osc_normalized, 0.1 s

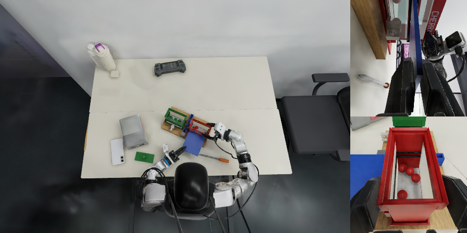R 327 -103 107, 36 84 -41, 92 -39 0, 58. L 232 10 71, 61 -79 0, 2 1 100, 5. Camera 36 51 1104, 34 2 -94, 3 -100 -1

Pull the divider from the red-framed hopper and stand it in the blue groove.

[0.000, 0.000, 0.000, 0.000, 0.000, 0.000, 0.41, -0.005, 0.001, 0.004, 0.007, -0.008, -0.004, 1.00]
